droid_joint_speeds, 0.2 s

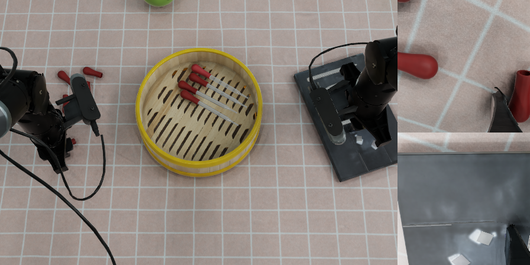R joints 8 104 -60 0 52 -98, 309 -252 24, -2 0 -100, 96 29 -2, 18. L joints -8 101 -54 0 49 61, 286 259 13, -3 1 -100, -93 -36 2, 29. Camera -14 6 865, 35 1 -94, -3 -100 -2

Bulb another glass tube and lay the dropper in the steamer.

[0.01, -0.01, 0.00, 0.00, 0.01, 0.01, 0.81, -0.01, -0.01, 0.02, 0.00, -0.01, -0.01, 0.70]
